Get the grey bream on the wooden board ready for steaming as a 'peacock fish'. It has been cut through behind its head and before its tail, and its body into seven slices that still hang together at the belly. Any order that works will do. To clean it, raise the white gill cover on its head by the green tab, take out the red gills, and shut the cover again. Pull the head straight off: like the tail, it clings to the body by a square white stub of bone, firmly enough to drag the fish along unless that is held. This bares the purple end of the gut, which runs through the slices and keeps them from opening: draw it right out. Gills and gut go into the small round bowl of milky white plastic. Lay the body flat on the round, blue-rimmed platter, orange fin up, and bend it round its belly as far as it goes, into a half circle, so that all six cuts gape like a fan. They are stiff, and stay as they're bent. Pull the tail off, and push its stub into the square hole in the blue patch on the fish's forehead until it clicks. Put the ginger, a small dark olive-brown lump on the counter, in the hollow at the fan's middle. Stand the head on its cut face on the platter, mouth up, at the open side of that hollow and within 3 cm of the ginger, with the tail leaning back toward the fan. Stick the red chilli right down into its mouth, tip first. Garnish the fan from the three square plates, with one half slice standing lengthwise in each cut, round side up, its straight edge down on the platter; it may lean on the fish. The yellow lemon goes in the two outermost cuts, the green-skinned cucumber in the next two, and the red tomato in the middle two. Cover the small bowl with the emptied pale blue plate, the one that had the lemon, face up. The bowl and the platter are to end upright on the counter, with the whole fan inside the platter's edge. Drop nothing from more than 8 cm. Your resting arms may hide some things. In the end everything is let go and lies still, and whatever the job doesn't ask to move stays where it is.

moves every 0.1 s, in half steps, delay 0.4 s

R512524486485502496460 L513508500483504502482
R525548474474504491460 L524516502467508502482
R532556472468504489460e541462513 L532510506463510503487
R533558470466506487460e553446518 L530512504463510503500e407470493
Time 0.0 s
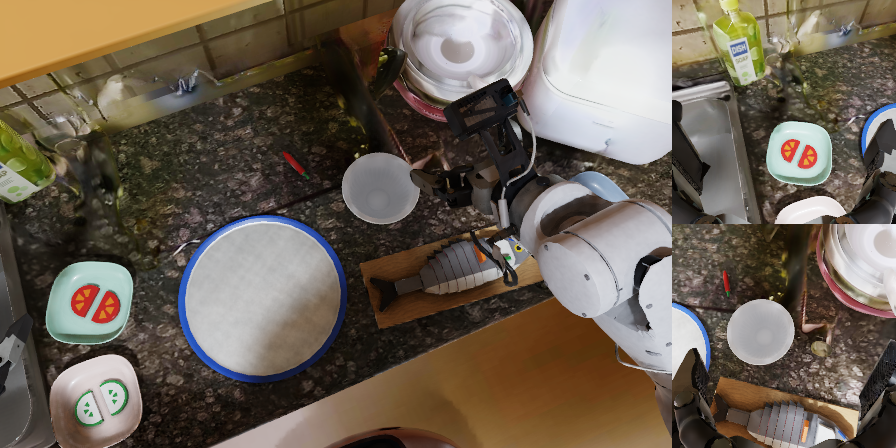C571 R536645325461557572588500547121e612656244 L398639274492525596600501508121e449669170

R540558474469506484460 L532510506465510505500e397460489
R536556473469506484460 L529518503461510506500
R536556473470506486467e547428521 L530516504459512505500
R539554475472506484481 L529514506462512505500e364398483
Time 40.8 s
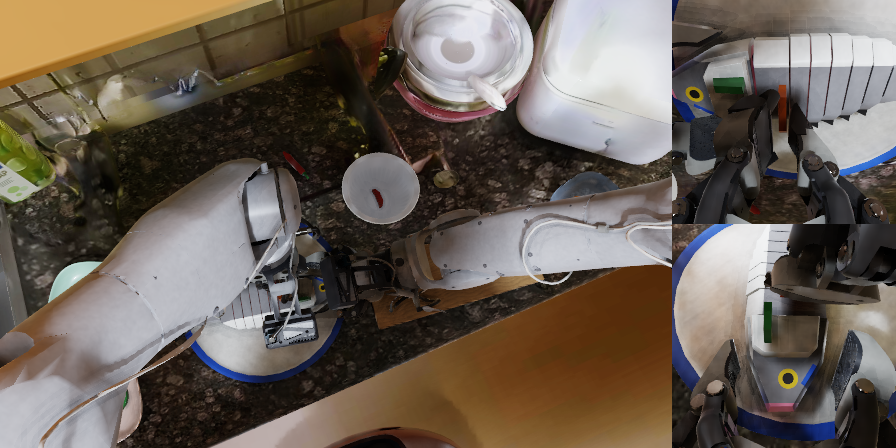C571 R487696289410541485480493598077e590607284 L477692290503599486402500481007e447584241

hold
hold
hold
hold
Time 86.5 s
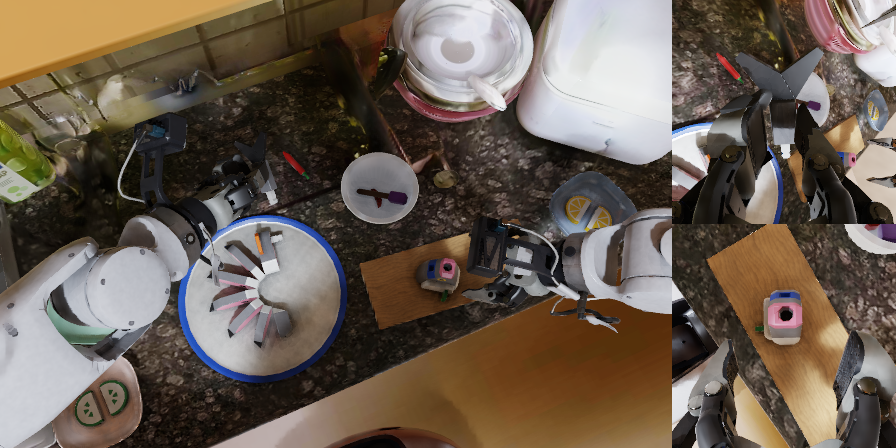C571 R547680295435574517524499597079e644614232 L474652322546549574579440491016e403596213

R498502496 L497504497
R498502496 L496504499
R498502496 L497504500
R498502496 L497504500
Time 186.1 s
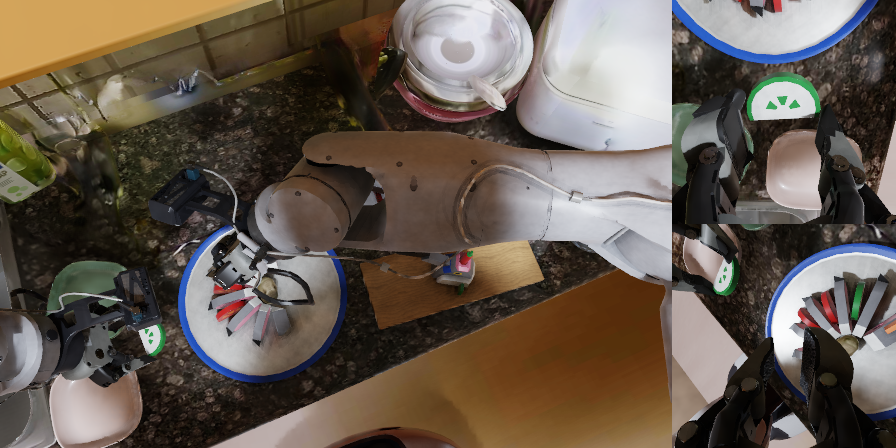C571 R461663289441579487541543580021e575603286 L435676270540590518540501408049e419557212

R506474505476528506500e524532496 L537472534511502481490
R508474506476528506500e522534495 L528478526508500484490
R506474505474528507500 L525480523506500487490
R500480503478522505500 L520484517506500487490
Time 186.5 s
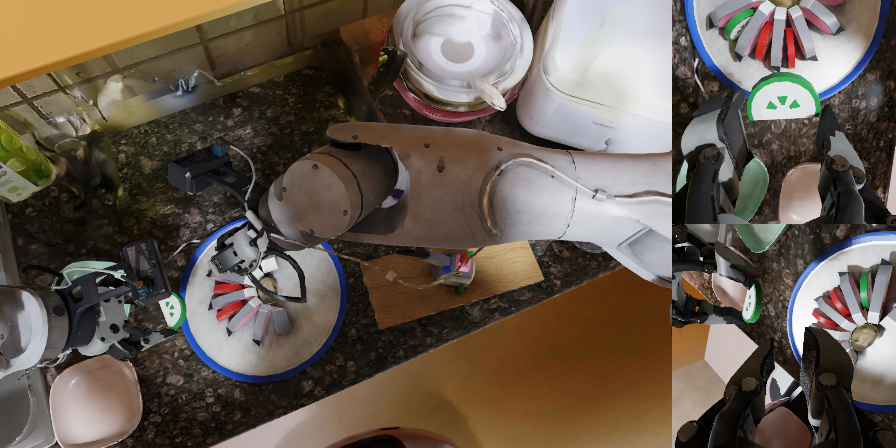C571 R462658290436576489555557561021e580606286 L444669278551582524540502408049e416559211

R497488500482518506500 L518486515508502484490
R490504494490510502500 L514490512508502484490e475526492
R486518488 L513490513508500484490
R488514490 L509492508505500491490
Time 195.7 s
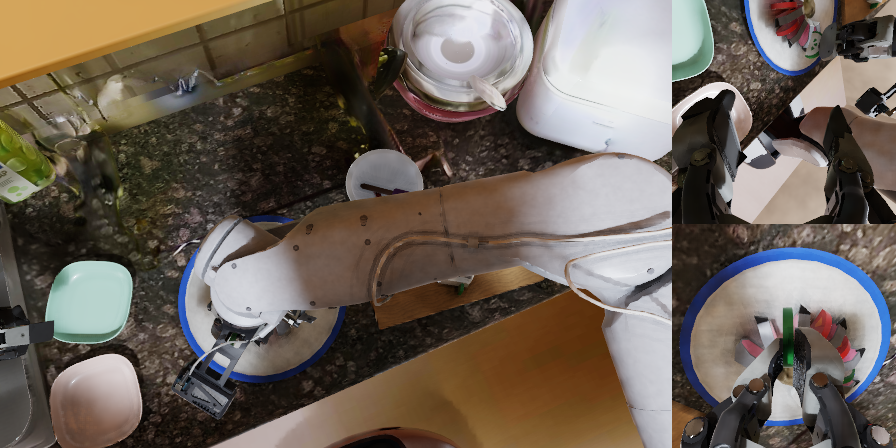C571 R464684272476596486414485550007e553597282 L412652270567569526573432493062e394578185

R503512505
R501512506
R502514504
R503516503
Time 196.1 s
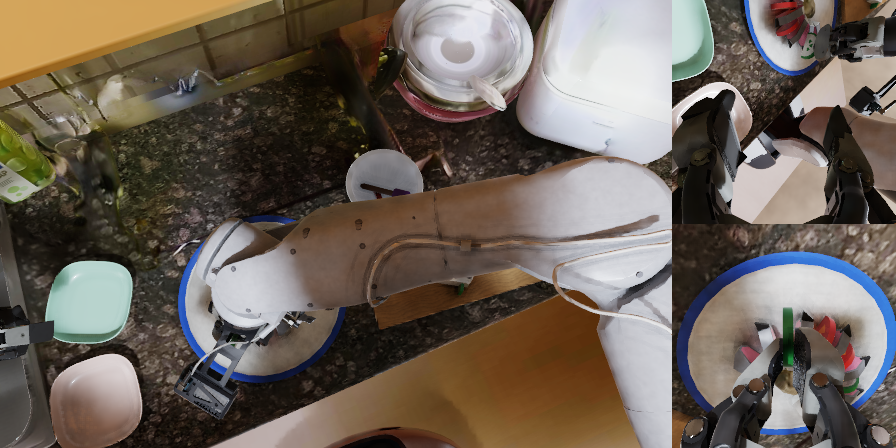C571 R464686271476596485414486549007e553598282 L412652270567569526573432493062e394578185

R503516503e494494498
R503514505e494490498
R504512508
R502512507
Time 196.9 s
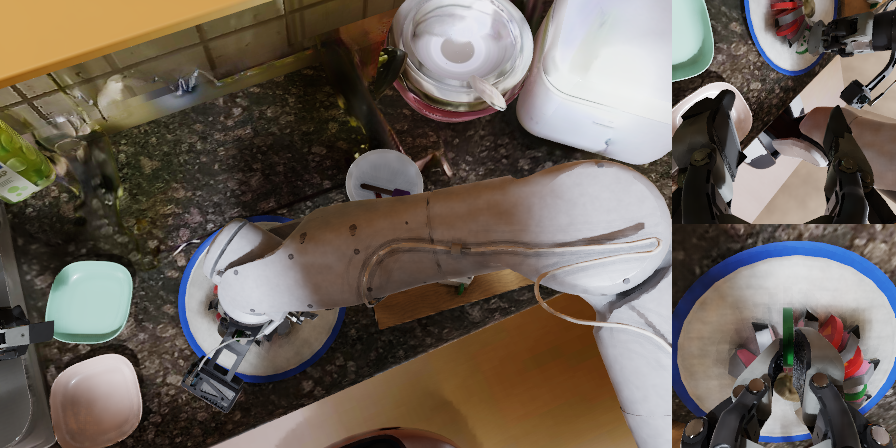C571 R464691273476596486414486549007e551597281 L412652270567569526573432493062e394578185

hold
hold
hold
R500500500500500500514
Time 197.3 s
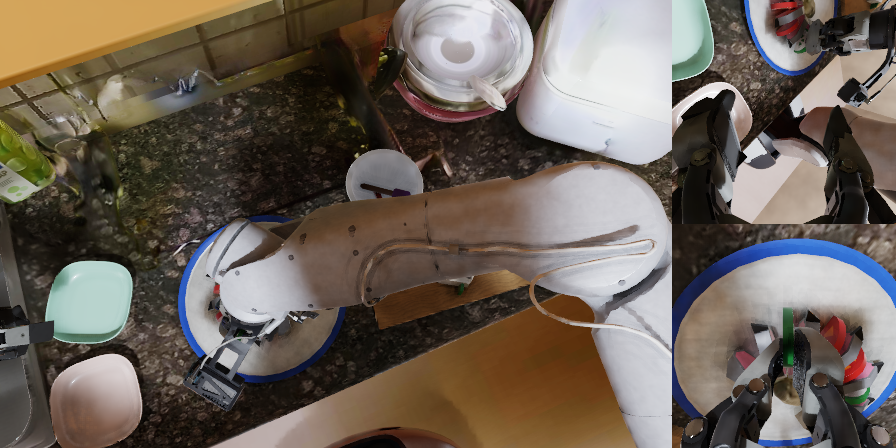C571 R464692274476596485414486549007e551597281 L412652270567569526573432493062e394578185

R500498500500500500514
R500490500500500500512
R500482500
R503464500
R504450501e508454496
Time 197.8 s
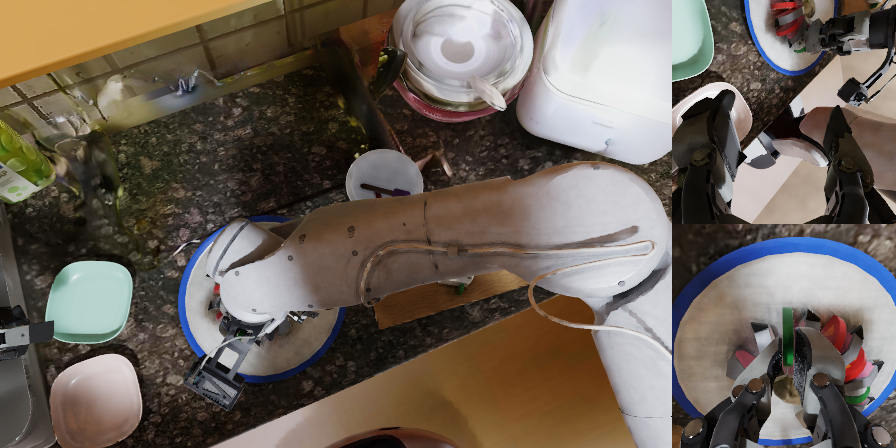C571 R465692274477596485414486549013e550596281 L412652270567569526573432493062e394578185

R518446507503494500500e518448497
R531450513506490499500
R542452515504486498500
R547450516504486498500
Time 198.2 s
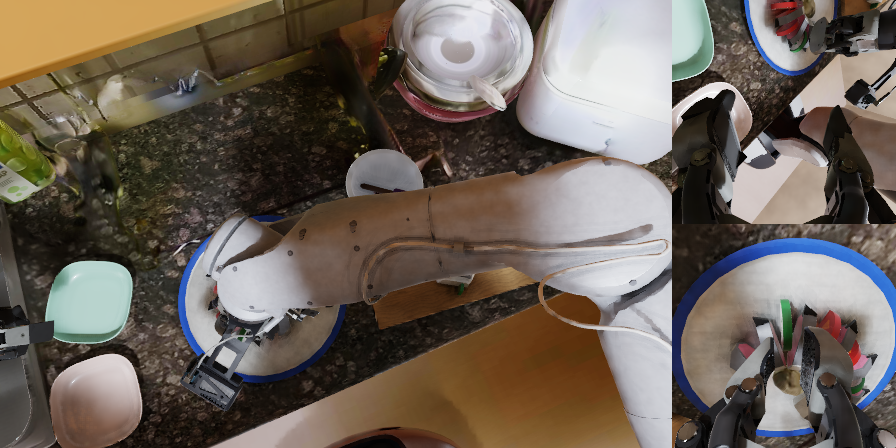C571 R465688274476596485414487549020e551593281 L412652270567569526573432493062e394578185

R550450518504486501500
R554452516504484501500
R558460517503486500500e548454493
R560466519504486498500e547454490
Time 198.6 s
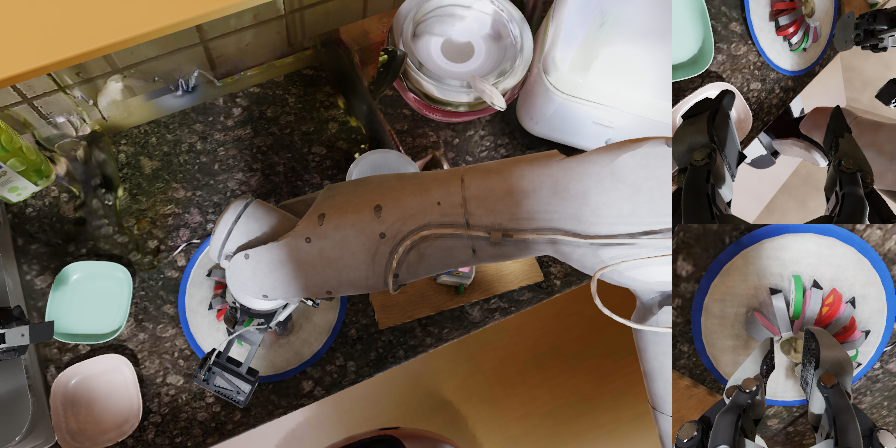C571 R471678276479597486410487542020e557585281 L412652270567569526573432493062e394578185

R569476526505486497500
R567482522501486498500
R569490521501488498500e547466487
R572496523503488497500
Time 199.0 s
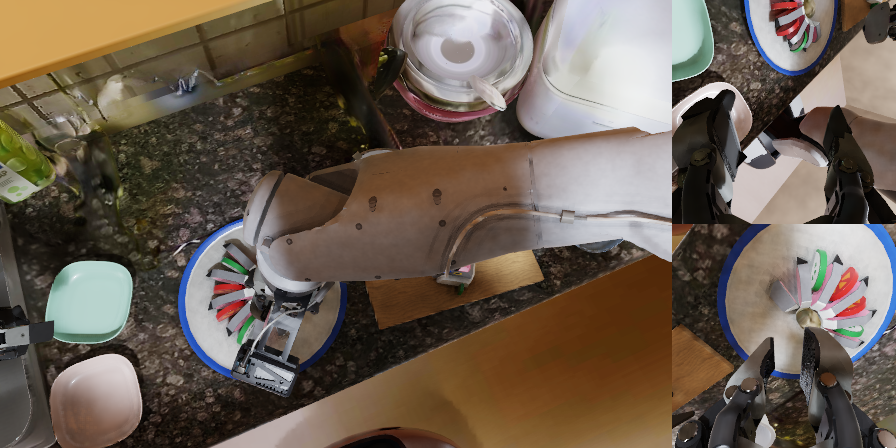C571 R481670279480597486406486532020e567578281 L412652270567569526573432493062e394578185

R573498522503486497500
R571500521501488498500
R571500521501488498500
R571500521501488498500e545482483
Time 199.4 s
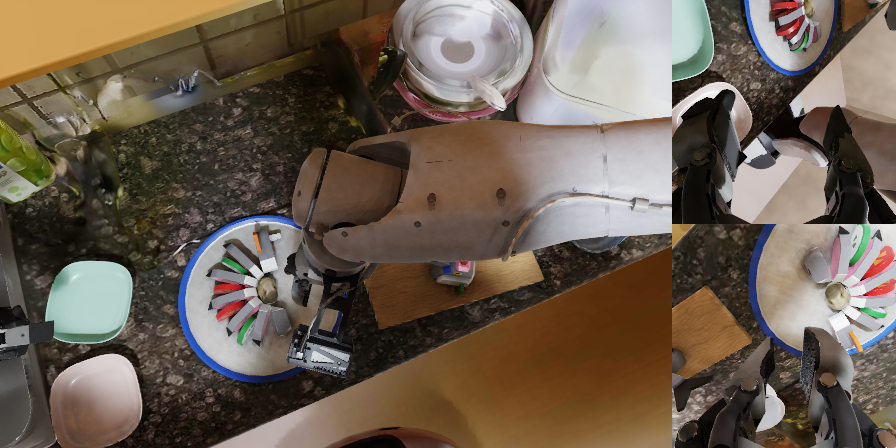C571 R495667283483598486403486521020e577573279 L412652270567569526573432493062e394578185

R571500521501488498500e538474480
R572498523503488497500
R570498522503488497500
R568500518501488498500
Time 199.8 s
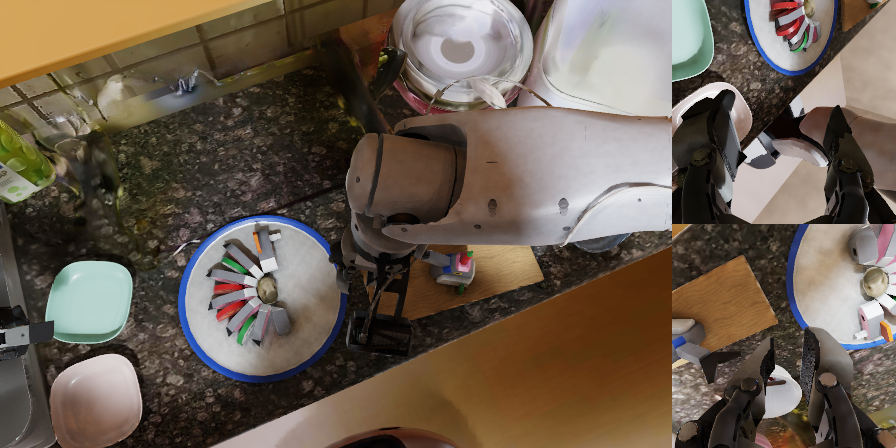C571 R508667287486598486401487511020e587571278 L412652270567569526573432493062e394578185

R568500518501488498500e522466471
R570500519501488498500e514462470
R576498524504488495500
R571500521503488497500
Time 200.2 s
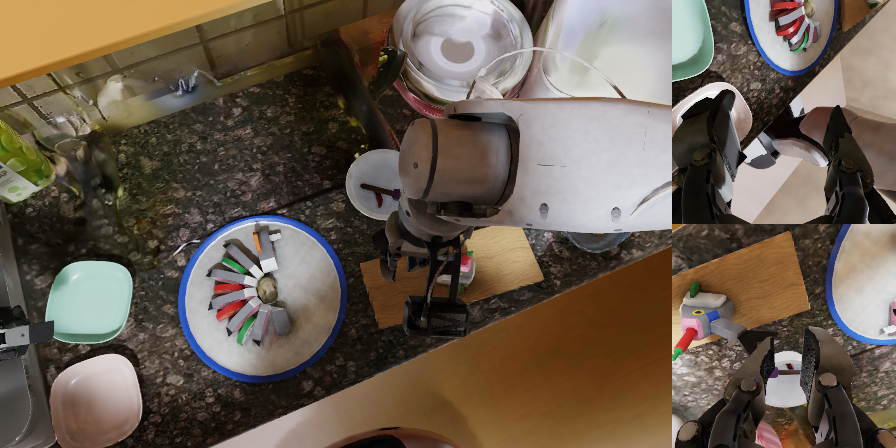C571 R522667292489598486401489501020e594567274 L412652270567569526573432493062e394578185

R570500519501488498500
R568500518501488498500
R569500521501488498500
R569500521501488498500
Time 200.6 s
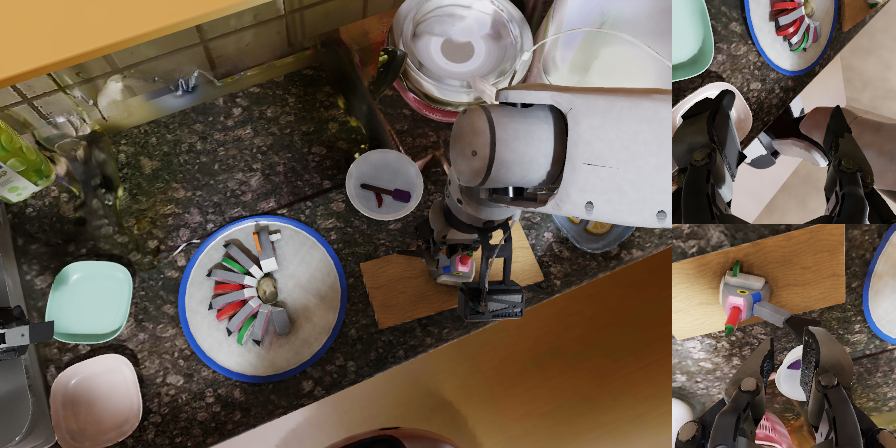C571 R534667295491599486401490492020e598562269 L412652270567569526573432493062e394578185

R570500522501490498500
R569498521501490498500
R567498522503488500500
R569500524503488500500
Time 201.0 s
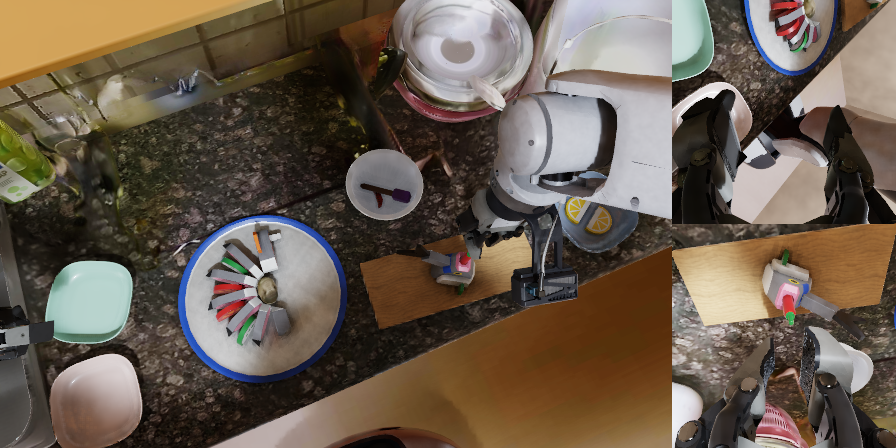C571 R550667300494599486402491481020e605561265 L412652270567569526573432493062e394578185

R569500521501488498500
R569500521501488498500
R567500522501490498500
R569500524501490498500
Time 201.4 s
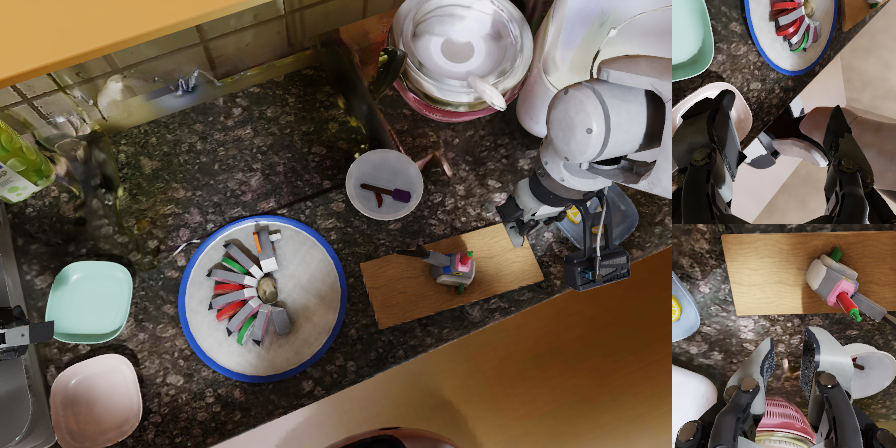C571 R563667304496599487405492471020e610561262 L412652270567569526573432493062e394578185

R567506522503488500500
R567510522504488498500
R566520518501486498500
R563526518501486498500
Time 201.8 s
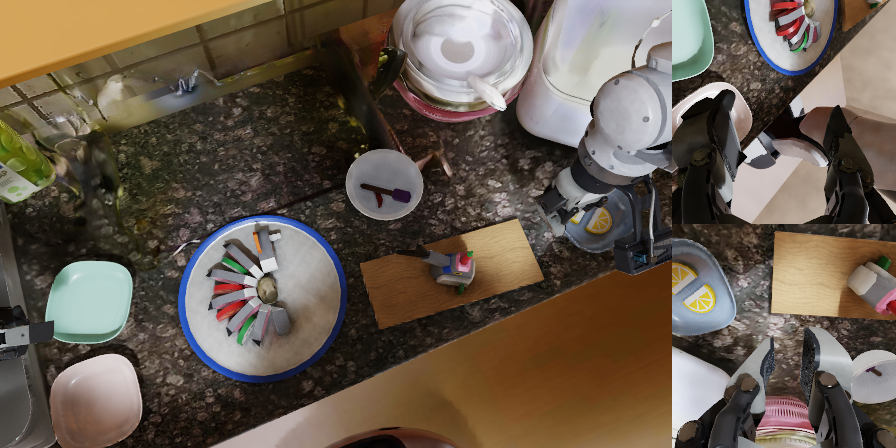C571 R575667308498599487407494463020e614562260 L412652270567569526573432493062e394578185

R558540515500484497500
R554550514500482497500
R546556510498484496500
R540560508498484496500e492524525
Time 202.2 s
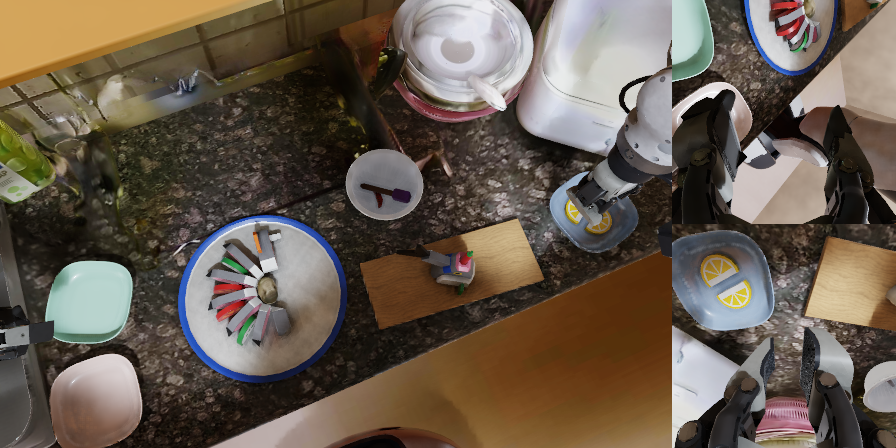C571 R590669313501599490412496452020e618564258 L412652270567569526573432493062e394578185

R533556507498484499500
R533550504498488496500
R520532501500494497500
R513526500498494499500
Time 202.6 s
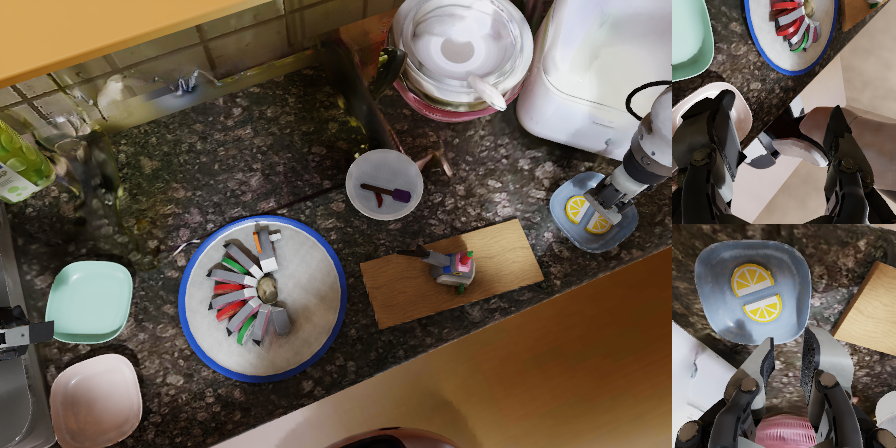C571 R600678316504599490419497441020e619569261 L412652270567569526573432493062e394578185

R515528504500492500500
R513522503
R510518501498494499500e484500513
R509518502498490499500e479498516
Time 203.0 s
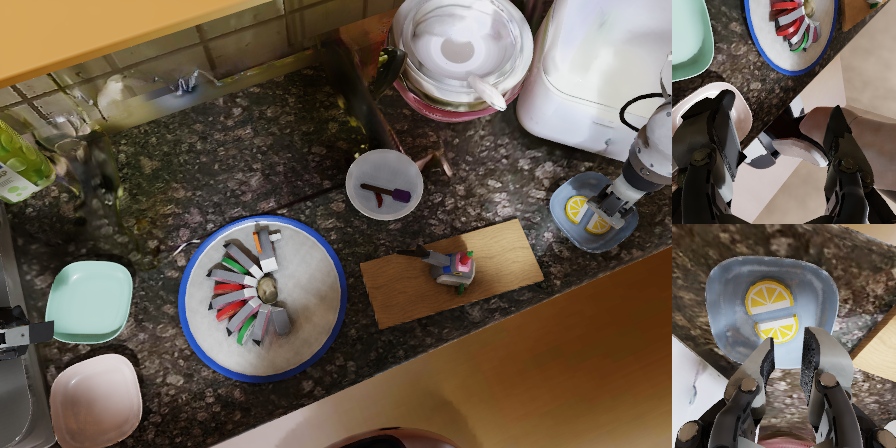C571 R605686317506599490424499435020e618572264 L412652270567569526573432493062e394578185

R510514501500492497500
R510512501500492497500
R508514499498490499500
R507514501498490499500
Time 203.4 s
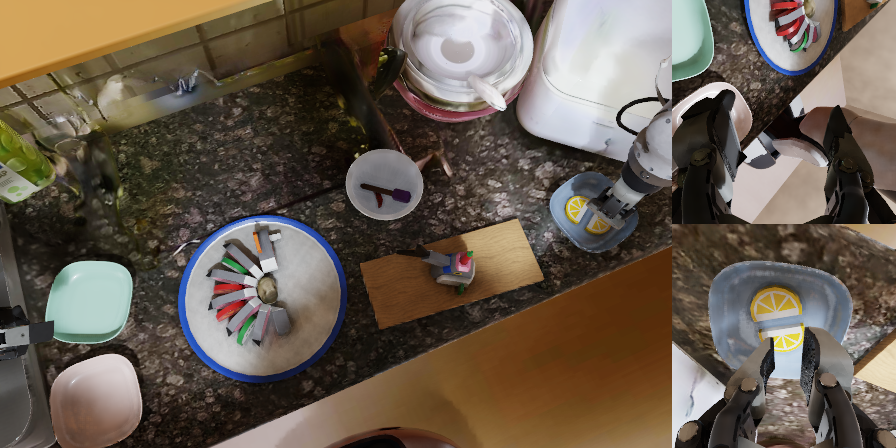C571 R607689318507599491428499431020e616574266 L412652270567569526573432493062e394578185

R506512502498492499500e476496514
R506512502500492497500e472492515
R510512501501490496500
R507510498498494499500
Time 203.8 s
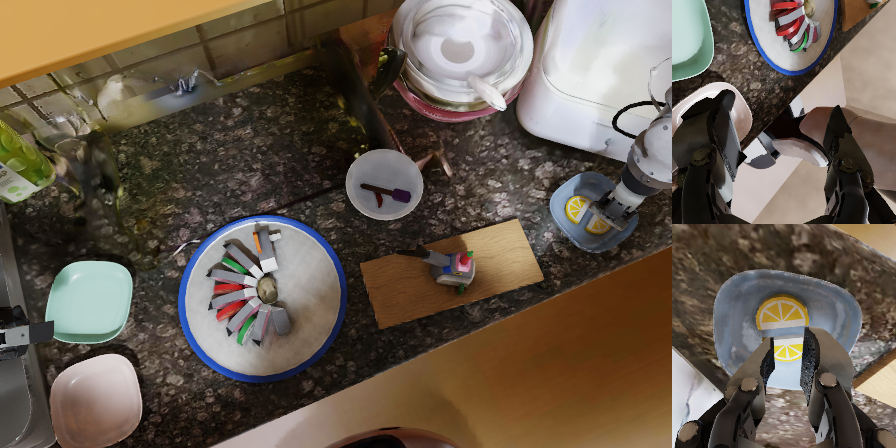C571 R609692318509599491432499427020e614574268 L412652270567569526573432493062e394578185

R501506496
hold
hold
hold
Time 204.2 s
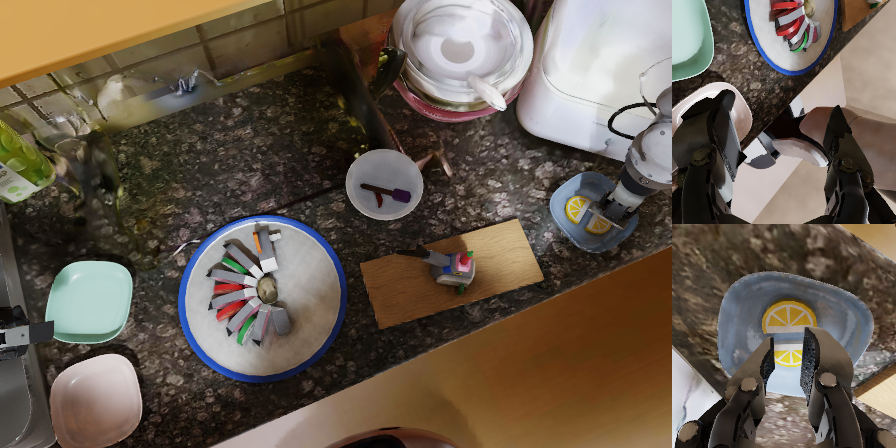C571 R610693319510599492436500423020e611574270 L412652270567569526573432493062e394578185

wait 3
R497504500500498500540
R495508503500498500540
R495512506500498500530
R495512506500498500510e474500515
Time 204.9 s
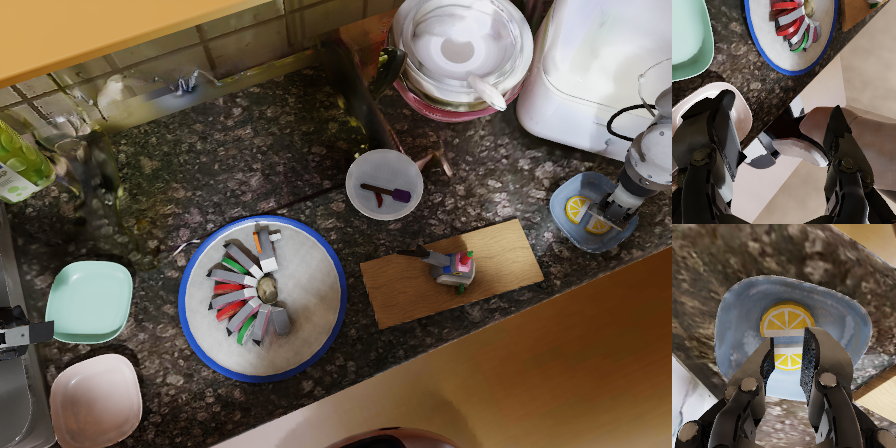C571 R610694319510599491437499423020e611574270 L412652270567569526573432493062e394578185

R493512505e469496516
R500510503
R502512501501498498500
R499514502
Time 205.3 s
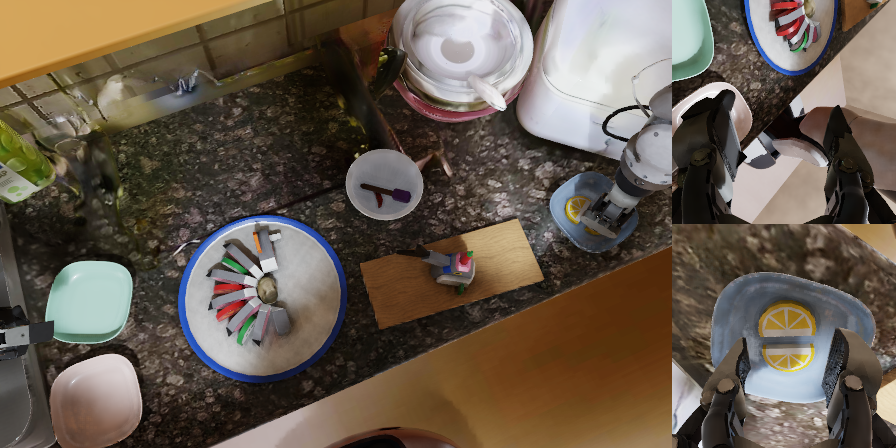C571 R609696319510599491437499422060e610575271 L412652270567569526573432493062e394578185

R499510502
R499510502e478500510
R500512503e475500511
R506514499
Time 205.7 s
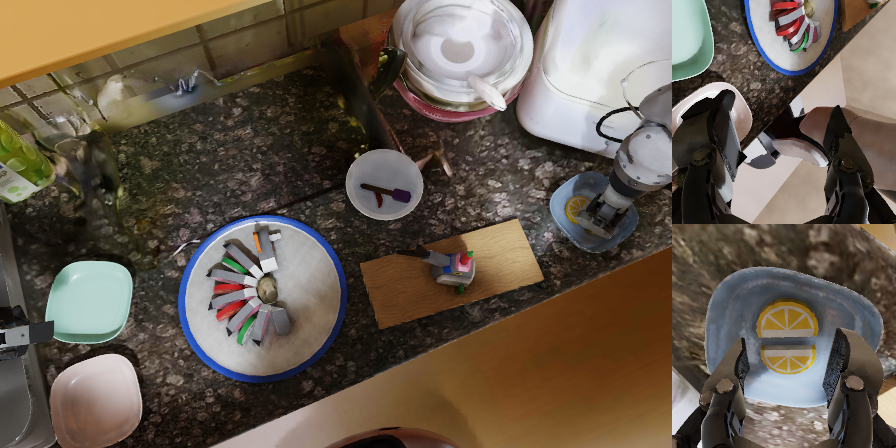C571 R608698320511599491438500421061e606575273 L412652270567569526573432493062e394578185

R504514498
R501514498
R500512500
R502508501e486502507
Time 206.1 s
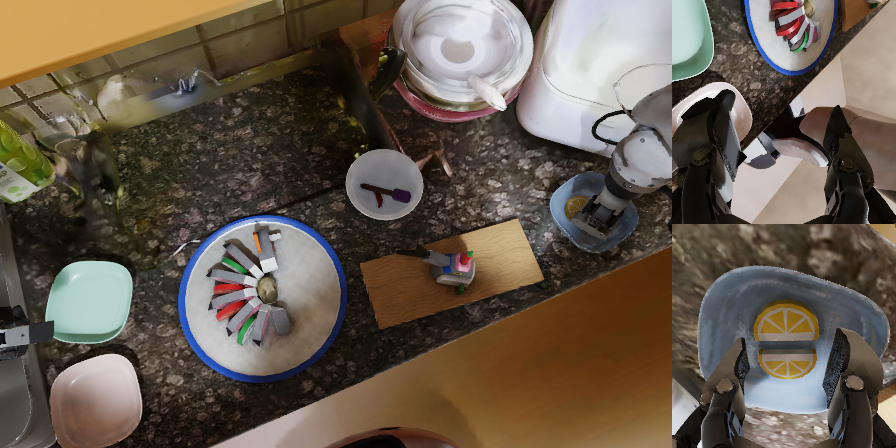C571 R608700320510599491438500421061e603576275 L412652270567569526573432493062e394578185

Re488500505
hold
hold
hold
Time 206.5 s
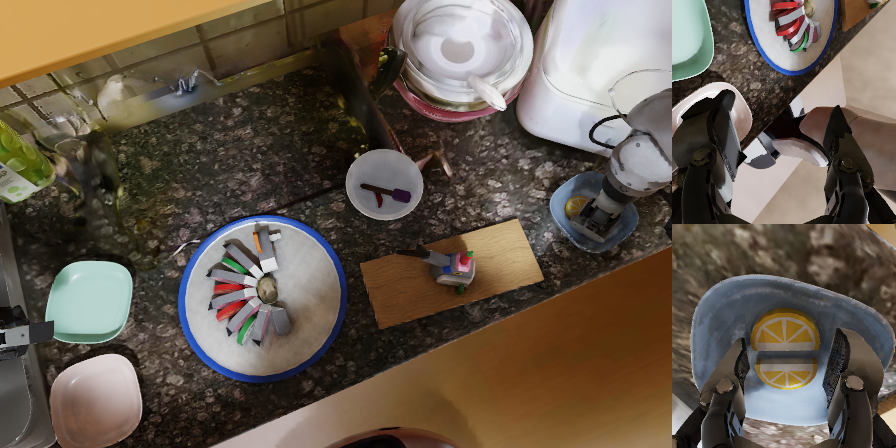C571 R608702320510599491438499421061e602578276 L412652270567569526573432493062e394578185

R500500500500500500460 L518500507498498499468
R500500500500500500460 L535498514497496497468
R500500497500500500460 L548496517497498497479
R500500497500500500460 L547496518497498500495
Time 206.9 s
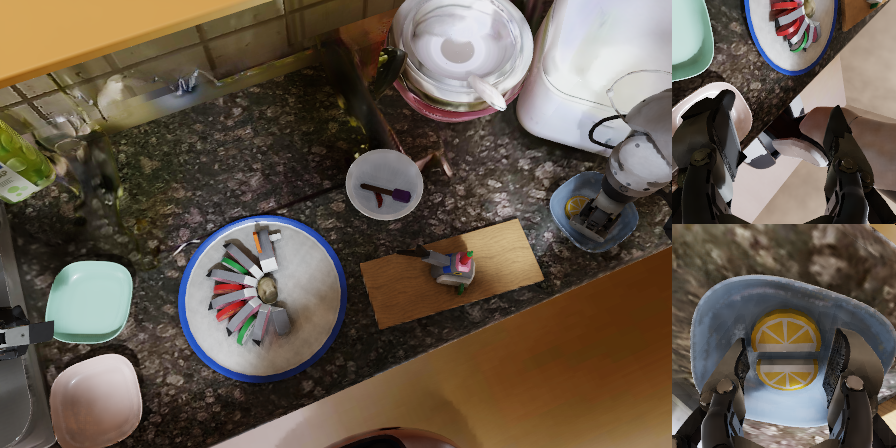C571 R608702320511599491438500421061e601577276 L412652270567569526573432493062e394578185

R500484497500500500460 L547496518
R498470499500500500460e490474494 L547496518497500500500
R494454501e488464490 L546496517496498499500
R492448501 L547494518e501504508
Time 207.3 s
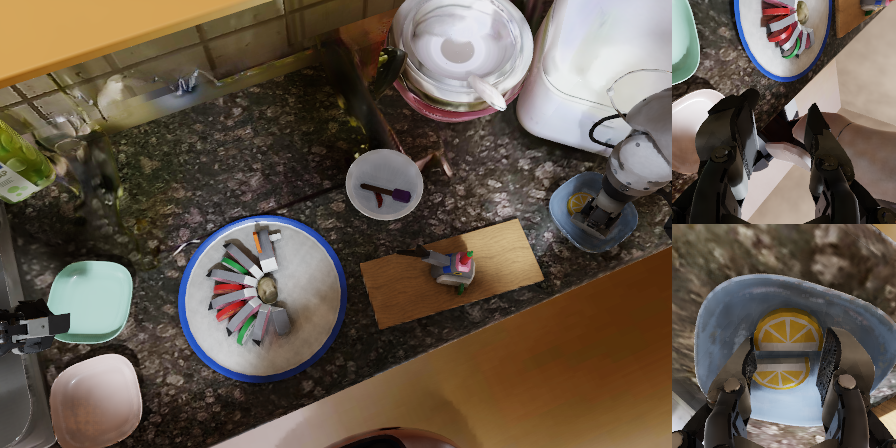C571 R608702320511599491438500421049e601577276 L419652272567569527572431497031e395577186

R476452498499512504490 L547494518497498497500e501506508
R461460496498524509490 L548496517
R450462495497528510490 L547500516496498499500
R441462493497530510490 L548500517
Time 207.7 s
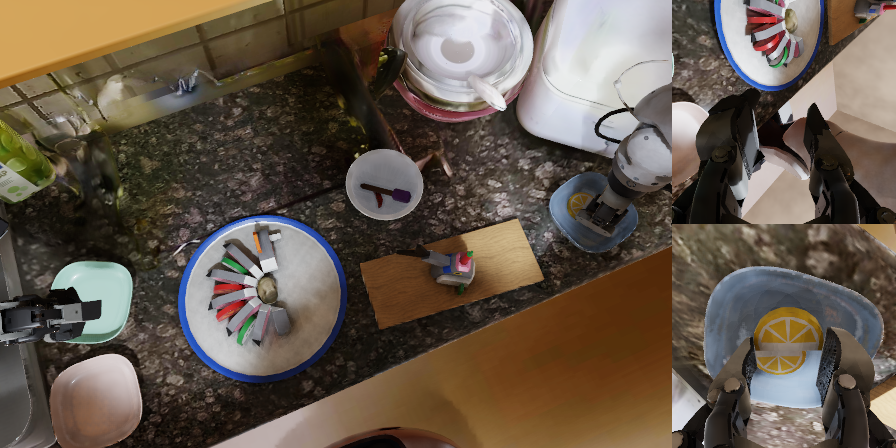C571 R608696320511599491438500421049e600573275 L427652276567570526572431500031e396576189

R437462492497530510490 L548498517497498497500
R437462492497530510490 L550498515
R435462493497530510490 L547500516496498499500
R435462493497530510490 L548500517
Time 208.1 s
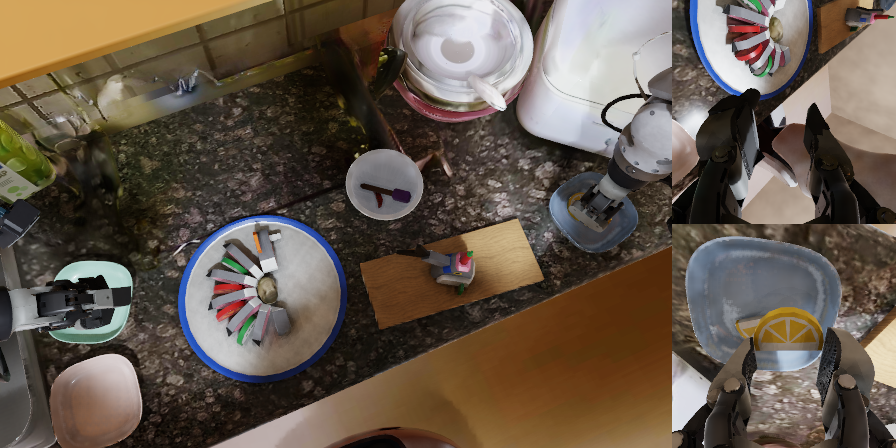C571 R600688318503599488426494433049e599568272 L436651280567570526572430503031e397576191

R435466490495532512490 L548500517497498500500e505506519
R435468490495532512490 L548500514496498499500e503508518
R434470489494530510490 L550498515
R432472488492528509490 L548498517497498497500
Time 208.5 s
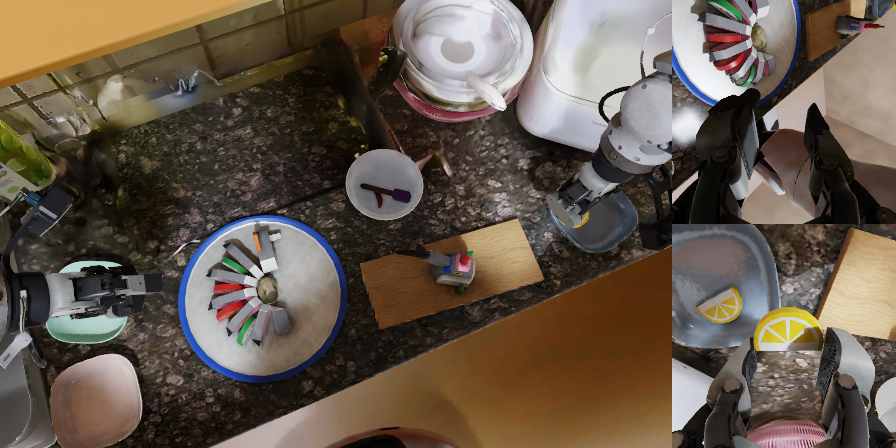C571 R588681317493599485413487453049e599564270 L445651283567570526571430507031e398574195

R432474488488528508490 L547500516
R431476486487528510490 L547500516496498499500
R430480491488528508490 L548500514
R432484488486526507490 L550498515496498499500
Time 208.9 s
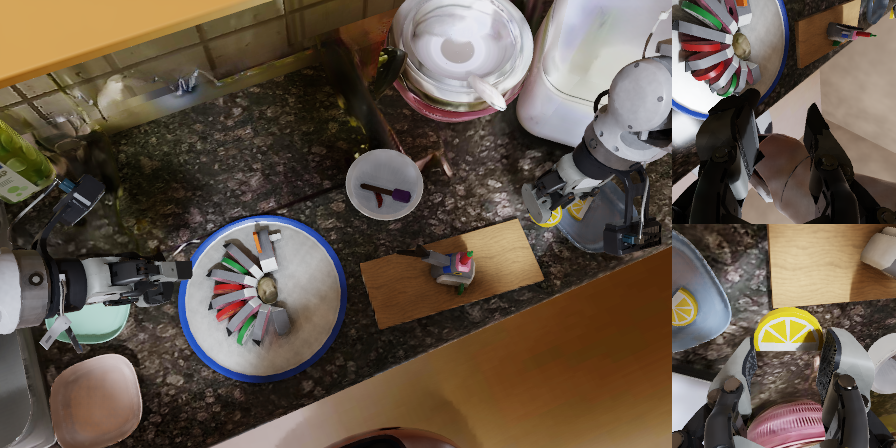C571 R575675315482597484405479475049e599561268 L454651287567570526570429510031e400575199

R429486485486526507490 L548500514e509510523
R431486486486528507490 L548500517497498500500e509512523
R431486486488526508490 L548500517497498497500
R431488486488526508490 L550498515497498497500
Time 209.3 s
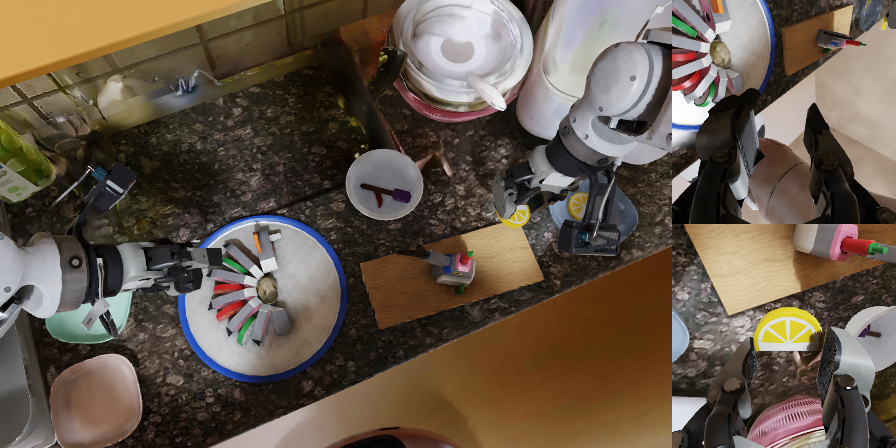C571 R561671313472594481404472498049e598560268 L462650291567570526570429513031e403574204

R432488485487528510490 L546500517496498499500
R430488484485528508490 L546498517
R432488485484528507490 L546498517497498500500
R435488485481526507490 L546500517496496499500
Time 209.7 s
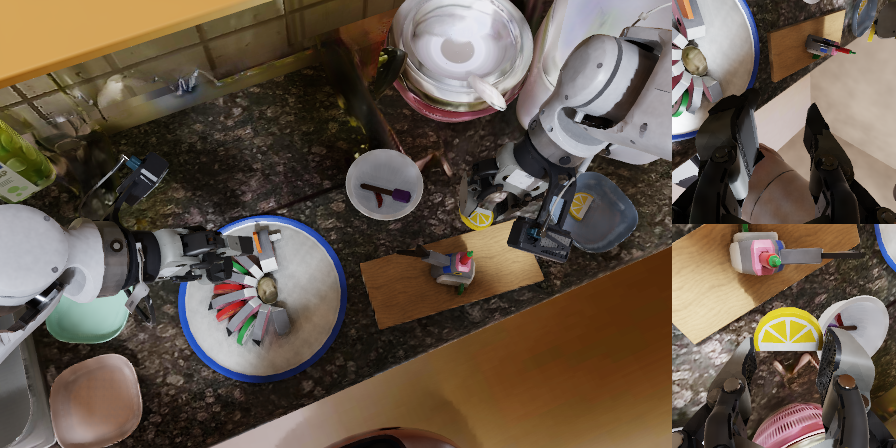C571 R547668312463590479408467521049e596560269 L472650294566570525569429516031e405575209

R438490484478526508490 L548500517e515514526
R438492487476528506490 L546500517497498500500e515516526
R438492490476528506490 L544498516497498497500
R438492490476526506490e498520514 L542498515497498497500
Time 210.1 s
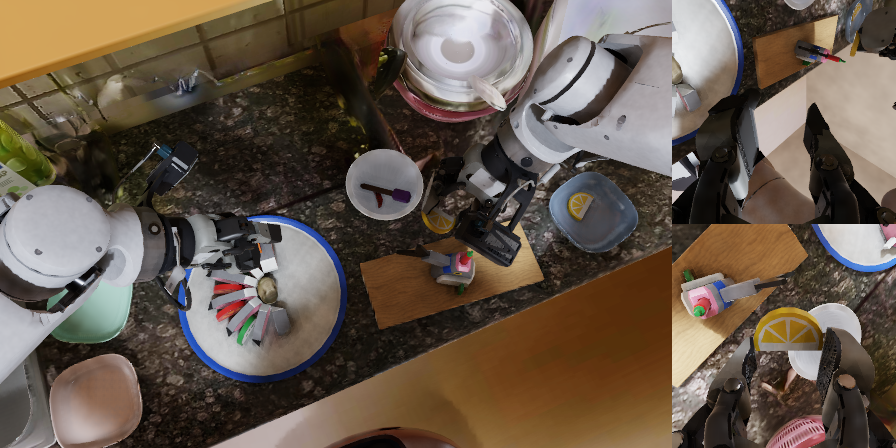C571 R533665309453586478417466544049e594561270 L480650297566571525568429519031e409575214

R444494489479524506490e500520513 L535502514496496499500
R445492491480524509490 L532504511
R455494491482520506490 L526510509
R464496491486516504490 L523516506
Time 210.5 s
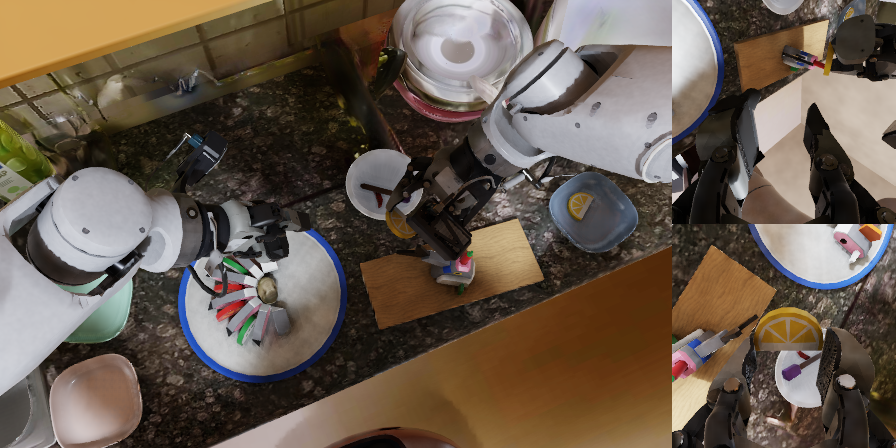C571 R522663307445580475429470563049e592563272 L488649300566571525567429522031e412577219

R471496494483518504490 L519518505
R476498491478518505490 L517516504
R481500492475518505490 L515512504
R480498496475520505490 L515510504
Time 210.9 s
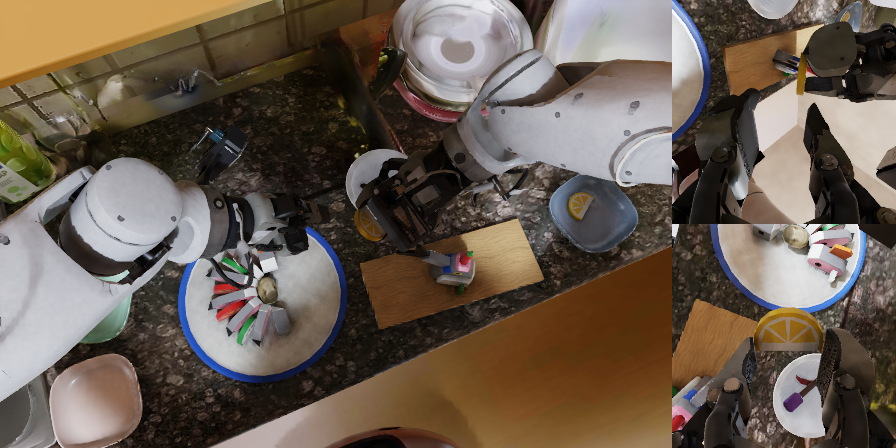C571 R510662306436573475444478580049e591566274 L494651303566571525567430524031e415578223

R481500497475520505490 L512510505
R485500496479518503490 L512508502
R493502496486512501490 L509506502
R497502495493504499490 L510506503e501514506
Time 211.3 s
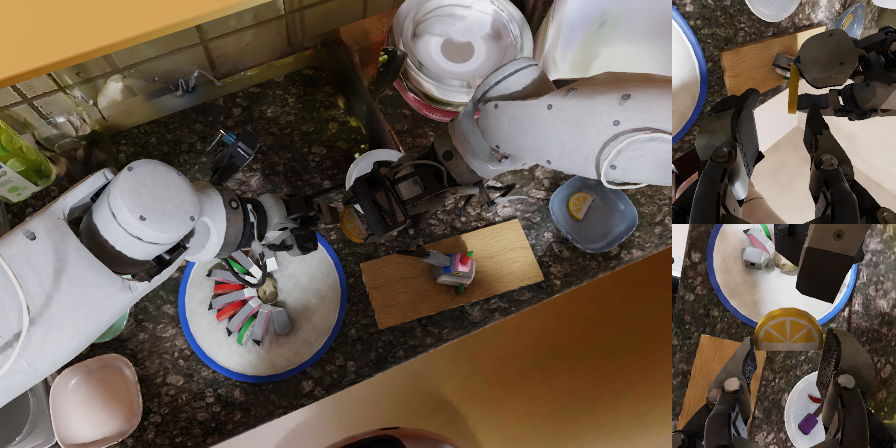C571 R505661305429566473456489589049e589568275 L497654304566571524567430524031e417580225

R501502496 L510508503e501516506
L512510502
L510510503
L509506502
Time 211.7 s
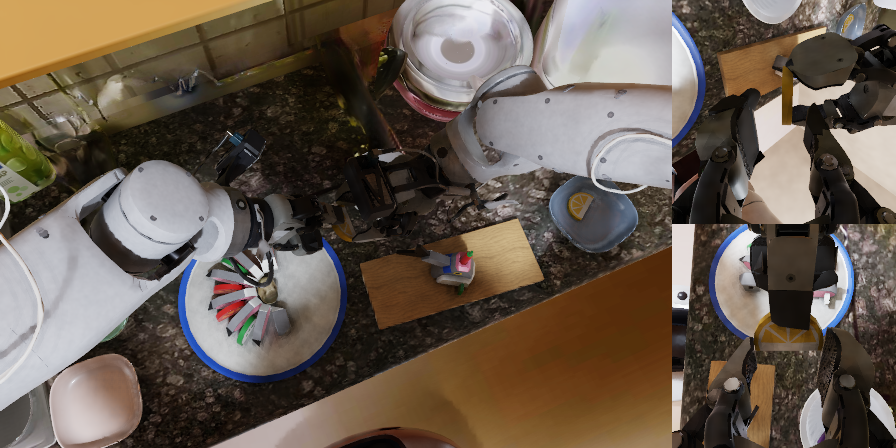C571 R503660305425560473466500594049e588569276 L498655304566571524567430524031e418581226

Re490496499 L504502501
Re490496499
hold
hold
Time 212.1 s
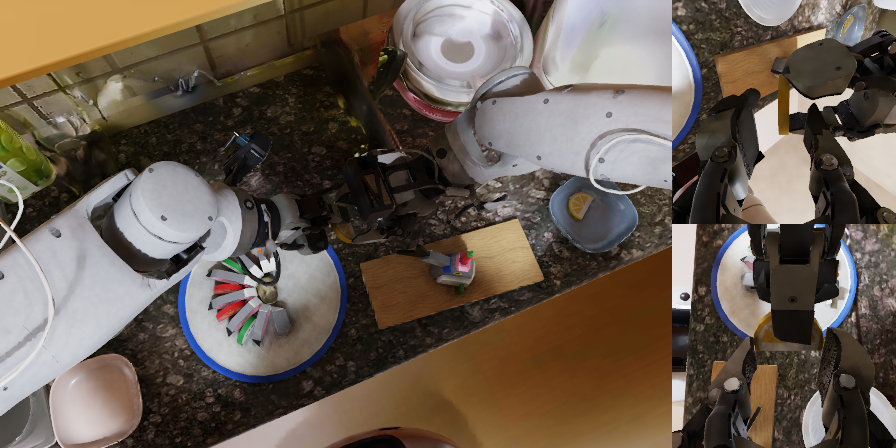C571 R503661304425560473467501594049e588569276 L500657305566571524567430524031e419583227

hold
hold
hold
hold
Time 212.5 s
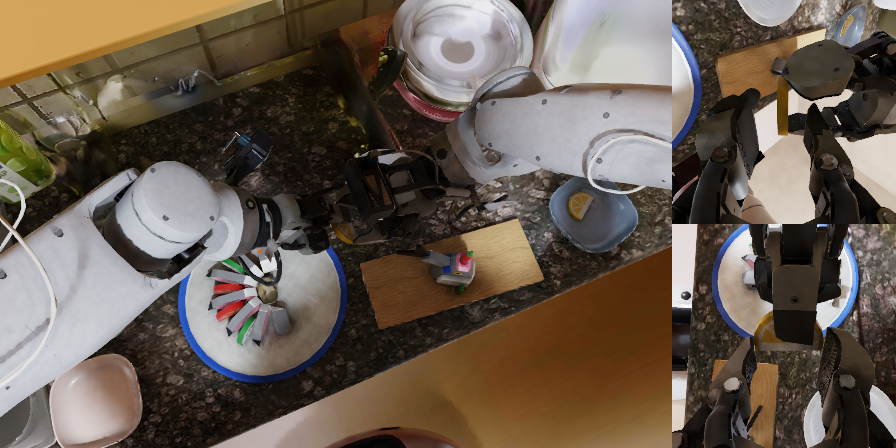C571 R503661304425561473466501594049e587568276 L500657305566571524567430524031e419583227

L500500500500500500470
L500500500500500500470
L500500500500500500482
L500500500500500500494
L500500500500500500494
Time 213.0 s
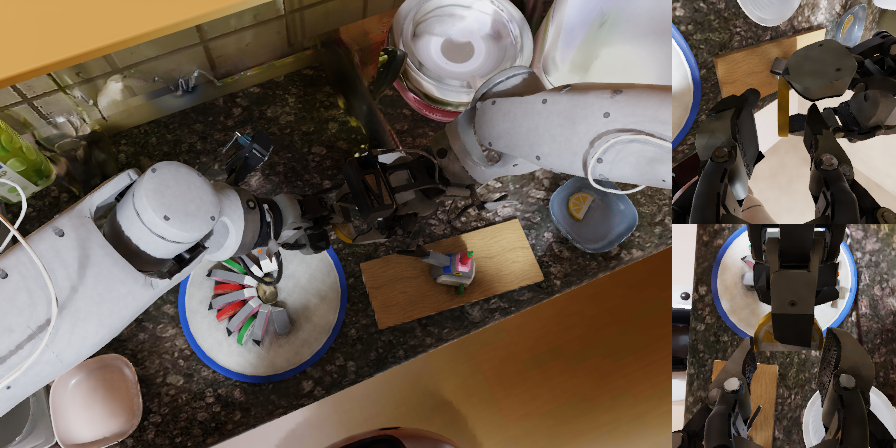C571 R503661304425561473466501594049e587568276 L500657305566571524567430524025e419583227

L500500500500500500494
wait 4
R500500500500500500514
R500500500500500500513
R509494502500500500512 L500498500
R516488506
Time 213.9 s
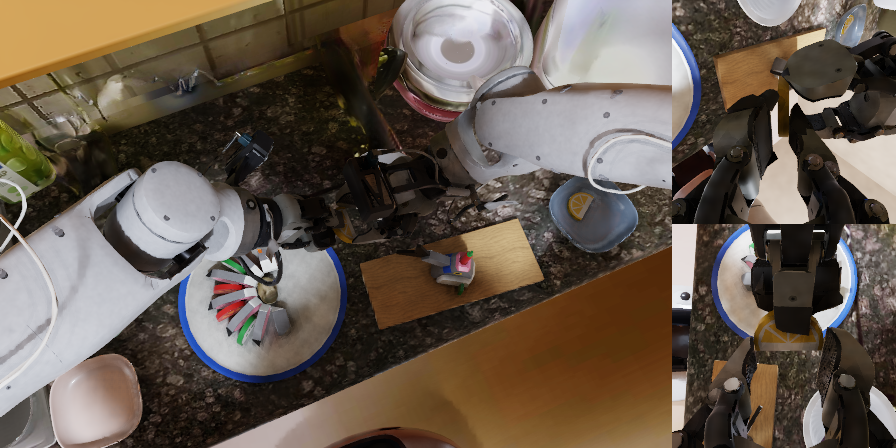C571 R503661304425561473466501594049e587568276 L500657305566571524567430524007e419583227

R531480513 L493492496
R541476516 L485486496
R549486520500504497500 L480482496
R551500519499508492500 L478484495
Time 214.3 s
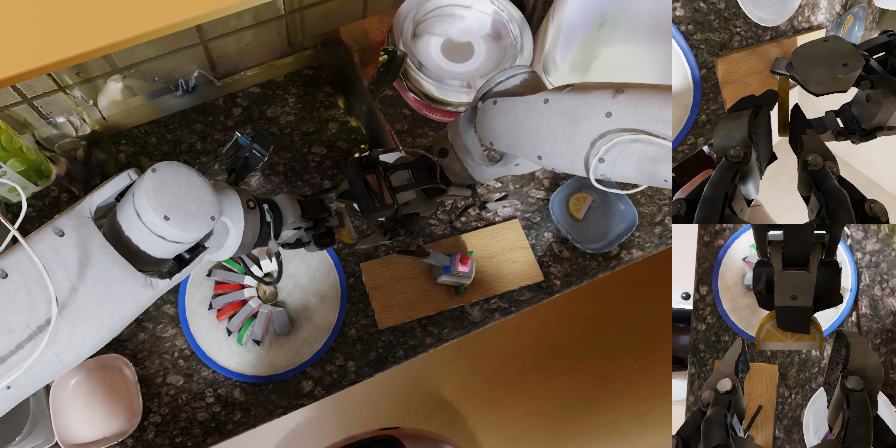C571 R503660304425561473466501594061e587568276 L500657305566571524567430524007e419583227

R561516517499510486500 L477494496499500504494
R567524514496512483500 L477504499496498507494
R571528512496512483500 L472514505494496510494
R571528512496512483500 L468520507491496514494
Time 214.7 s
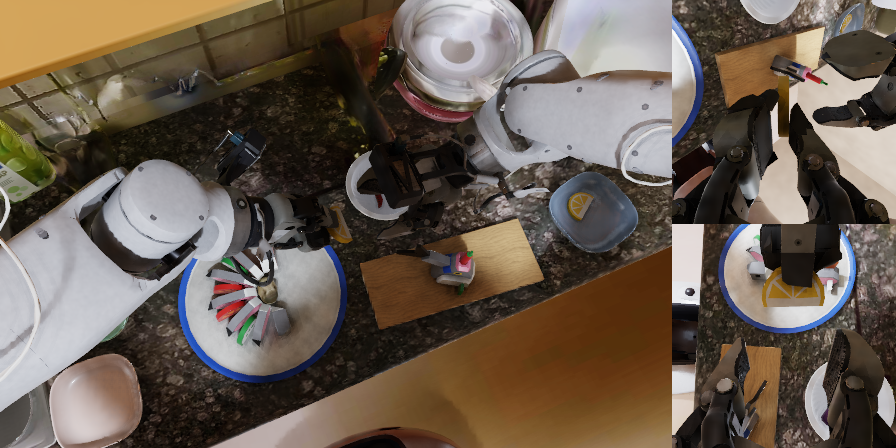C571 R511657307426562473467502595062e592566274 L498655304566571524566429524007e417582226

R568528512496512483500 L462526508492496516494
R568528512496512483500 L458528509492496516494
R571528512496512483500 L457530508490496518494
R571528515496512483500 L458530509490496518494
